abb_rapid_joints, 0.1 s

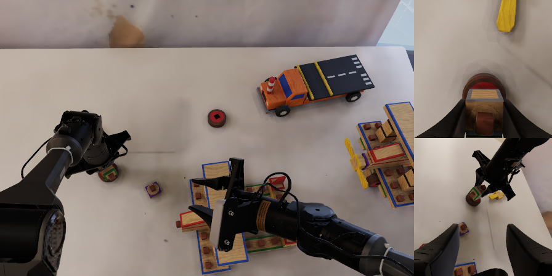R joints 53 83 -46 -57 -16 14, 232 63 217, 40 82 -41, 83 -13 55, 44. L joints -2 106 -69 5 50 -42, 370 300 64, 13 10 -99, 60 -80 0, 31. Camera 10 47 845, 48 0 -88, -1 -100 0
T_ROB_R: MoveAbsJ [53.4,83.1,-45.9,-56.9,-15.6,14.4], vmax, fine, tool0;
T_ROB_R: g_MoveTo 43.8;
T_ROB_L: MoveAbsJ [-2.5,106.4,-69.2,5.1,50.2,-42.2], vmax, fine, tool0;
T_ROB_L: g_MoveTo 31.1;

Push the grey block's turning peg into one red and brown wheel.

T_ROB_R: g_MoveTo 45.1;
T_ROB_L: MoveAbsJ [-2.4,106.9,-69.1,5.1,49.5,-42.2], vmax, fine, tool0;
T_ROB_L: g_MoveTo 0.0;
